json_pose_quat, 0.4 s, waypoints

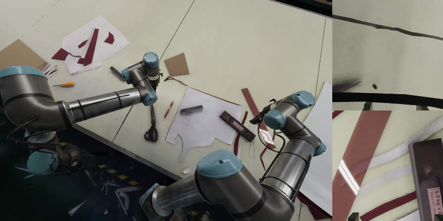R 727 -600 108, 0 0 -100, -87 49 0, 88. L 652 70 76, -1 0 -100, 98 19 -1, 56. Camera 294 -178 920, 28 13 -95, 42 -91 0
{"right": {"position": [0.727, -0.600, 0.108], "rotation": [0.002, -0.505, 0.863, -0.001], "gripper": 0.088}, "left": {"position": [0.652, 0.070, 0.076], "rotation": [0.003, -0.636, -0.772, 0.003], "gripper": 0.056}}

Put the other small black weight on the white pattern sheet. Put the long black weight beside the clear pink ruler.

{"right": {"position": [0.672, -0.554, 0.098], "rotation": [-0.001, -0.567, 0.824, 0.000]}, "left": {"position": [0.660, 0.240, 0.076], "rotation": [0.002, -0.725, -0.689, 0.001]}}
